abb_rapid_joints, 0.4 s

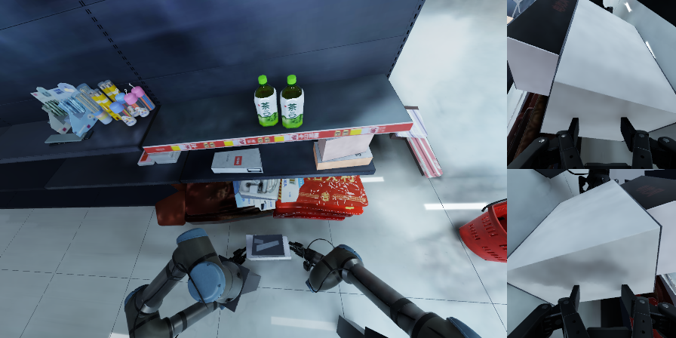R joints -34 -227 -46 78 116 -81, 304 123 114, 9 97 -22, 30 18 94, 61. L joints 57 -206 -102 -36 83 249, 157 397 114, 85 -44 -29, -39 -18 -90, 60. Camera 121 39 1493, 42 35 -84, 38 -90 -19
T_ROB_R: MoveAbsJ [-33.9,-226.9,-46.2,77.9,116.3,-80.8], vmax, fine, tool0;
T_ROB_R: g_MoveTo 61.0;
T_ROB_L: MoveAbsJ [57.1,-205.7,-101.8,-36.1,83.2,248.6], vmax, fine, tool0;
T_ROB_L: g_MoveTo 60.3;

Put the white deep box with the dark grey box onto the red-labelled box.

T_ROB_R: MoveAbsJ [-32.0,-223.9,-51.5,80.9,114.4,-80.1], vmax, fine, tool0;
T_ROB_R: g_MoveTo 60.2;
T_ROB_L: MoveAbsJ [55.3,-203.7,-104.4,-36.3,82.4,248.5], vmax, fine, tool0;
T_ROB_L: g_MoveTo 59.9;
